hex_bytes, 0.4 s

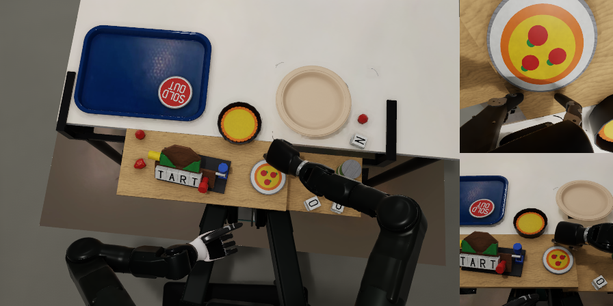R 143 1225 256, 10 97 24, -91 -1 42, 43, tips 0 95 184, 1 151 181, -8 100 123, -30 101 120, -51 110 120. L 25 1155 55, 82 -1 57, 1 100 0, 28, tips 12 109 184, 12 152 185, 14 106 127, 37 110 123, 59 116 121. Camera 1233, 0 98 22, 100 0 0

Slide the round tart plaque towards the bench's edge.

89B7CF7DA800800800531800800800800800800800800800800800800800800800800800800800800800889800800800800800800800800800800800800800800800
